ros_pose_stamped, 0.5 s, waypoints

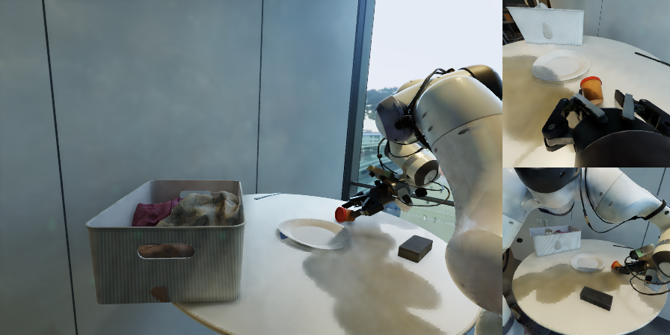R 453 -379 36, 55 69 -47, 79 -61 3, 78. Camera 35 477 339, 74 -65 -16, -66 -75 3
pose: {position: {x: 0.4532, y: -0.3794, z: 0.0357}, orientation: {x: -0.767, y: -0.384, z: -0.466, w: 0.215}}
gripper: {position: 0.0778}

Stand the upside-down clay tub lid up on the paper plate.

pose: {position: {x: 0.4523, y: -0.3663, z: 0.0398}, orientation: {x: -0.837, y: -0.443, z: -0.295, w: 0.127}}
gripper: {position: 0.0779}
